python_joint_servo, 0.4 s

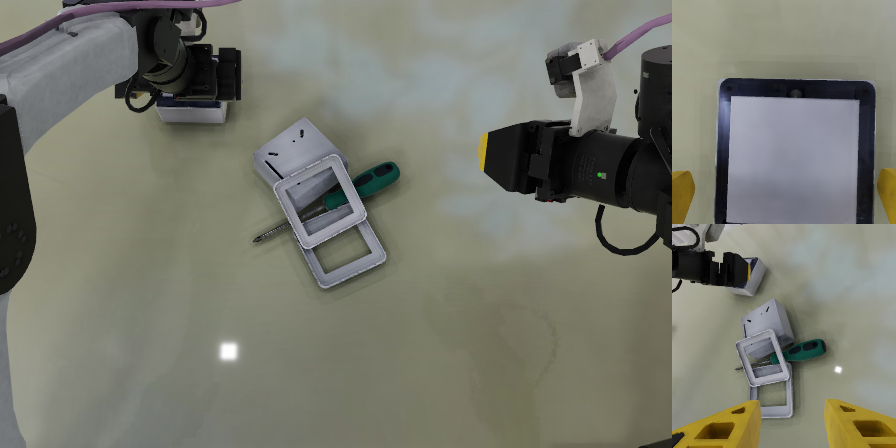R joints 12 66 46 -20 -28 15, 309 -164 195, 57 60 -56, 36 -80 -49, 32. L joints -17 127 98 -36 -9 -14, 506 177 51, 45 2 -89, -2 -100 -3, 94. Camera -22 4 730, 43 -1 -90, -3 -100 0
right.servo_j([0.216, 1.154, 0.807, -0.341, -0.481, 0.266])
right.gripper.move(0.032)
left.servo_j([-0.303, 2.217, 1.714, -0.629, -0.154, -0.243])
left.gripper.move(0.094)

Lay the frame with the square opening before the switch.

right.servo_j([0.443, 1.364, 0.963, -0.462, -0.201, 0.224])
left.servo_j([-0.295, 2.051, 1.653, -0.697, -0.149, -0.246])
